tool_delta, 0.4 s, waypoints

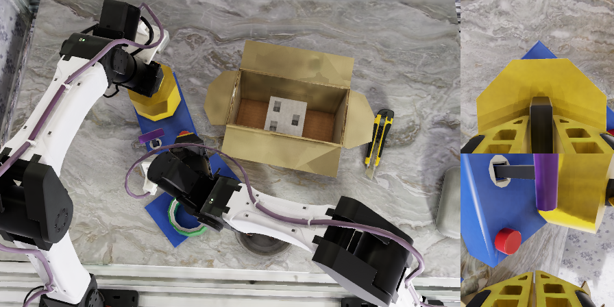R -108 822 332, -21 53 82, -13 -85 51, 0. L -189 786 459, 16 92 36, 91 1 -42, 14. Camera 935, -2 94 35, 100 2 0

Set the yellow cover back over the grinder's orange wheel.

R500500500500500500500 L500499505500501500486
